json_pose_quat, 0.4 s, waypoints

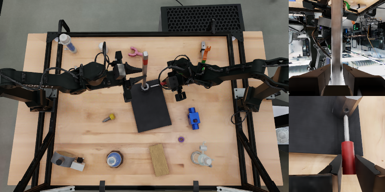R 100 -94 40, 4 66 -75, 93 24 27, 14. L 76 7 249, 23 -95 -20, 97 24 1, 18. Camera -160 -3 949, 21 1 -98, 0 -100 -1
{"right": {"position": [0.100, -0.094, 0.040], "rotation": [0.183, -0.537, -0.766, -0.302], "gripper": 0.014}, "left": {"position": [0.076, 0.007, 0.249], "rotation": [0.499, 0.480, 0.607, -0.389], "gripper": 0.018}}

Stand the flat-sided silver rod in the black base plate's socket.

{"right": {"rotation": [0.182, -0.537, -0.767, -0.301], "gripper": 0.000}, "left": {"position": [0.076, 0.004, 0.241], "rotation": [0.506, 0.473, 0.605, -0.393], "gripper": 0.000}}
